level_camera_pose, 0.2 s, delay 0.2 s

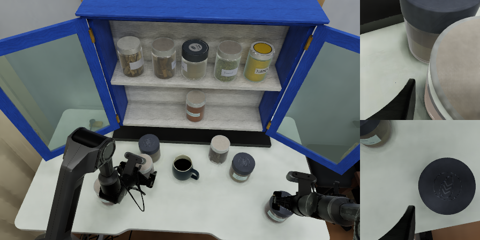R 368 794 280, 10 93 36, 97 -2 -23, 99. L -144 897 455, 31 64 70, 91 1 -41, 99. Camera 965, 0 79 62, 100 0 0
R592698320510593536597498477099 L464724364531564570591501459099

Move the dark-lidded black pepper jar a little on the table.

R593715325509592537597500476100 L463718362531563571592501460100
